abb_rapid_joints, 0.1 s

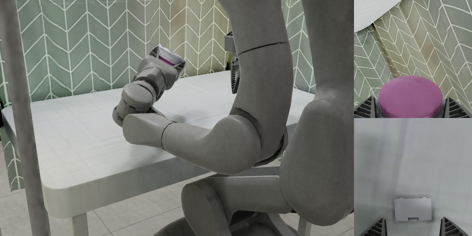R joints 55 -41 -148 -120 49 -37 35, 421 -213 46, 1 0 -100, 98 17 1, 63. L joints 95 2 -10 -110 -174 32 50, 467 50 183, 68 -73 13, 61 65 46, 80. Camera -476 648 427, 78 -52 -36, -55 -83 1
T_ROB_R: MoveAbsJ [54.9,-40.8,-148.4,-120.2,49.2,-36.8,35.2], vmax, fine, tool0;
T_ROB_R: g_MoveTo 62.6;
T_ROB_L: MoveAbsJ [95.4,1.6,-9.7,-109.8,-173.8,31.6,49.9], vmax, fine, tool0;
T_ROB_L: g_MoveTo 79.7;

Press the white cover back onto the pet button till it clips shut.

T_ROB_R: MoveAbsJ [54.1,-40.7,-148.4,-119.9,49.1,-36.7,34.8], vmax, fine, tool0;
T_ROB_R: g_MoveTo 64.4;
T_ROB_L: g_MoveTo 40.2;
